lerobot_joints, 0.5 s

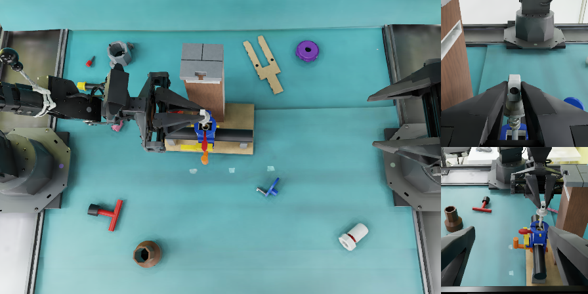R joints 2 -64 53 -7 22 8, -2 -213 347, 2 98 -18, 100 -2 0, 60. L joints 21 0 57 27 -60 -15, 74 51 187, -3 -100 -1, -100 3 1, 9. Camera -158 -3 784, 26 2 -96, 0 -100 -2
{"right_j1.pos": 1.7, "right_j2.pos": -64.0, "right_j3.pos": 53.0, "right_j4.pos": -7.5, "right_j5.pos": 21.6, "right_j6.pos": 8.0, "right_grip.pos": 89, "left_j1.pos": 21.3, "left_j2.pos": 0.0, "left_j3.pos": 56.5, "left_j4.pos": 27.3, "left_j5.pos": -60.0, "left_j6.pos": -15.1, "left_grip.pos": 14}

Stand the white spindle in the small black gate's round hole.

{"right_j1.pos": 1.7, "right_j2.pos": -64.0, "right_j3.pos": 53.0, "right_j4.pos": -7.5, "right_j5.pos": 21.6, "right_j6.pos": 8.0, "right_grip.pos": 90, "left_j1.pos": 21.8, "left_j2.pos": 3.2, "left_j3.pos": 57.0, "left_j4.pos": 28.2, "left_j5.pos": -64.9, "left_j6.pos": -11.8, "left_grip.pos": 0}
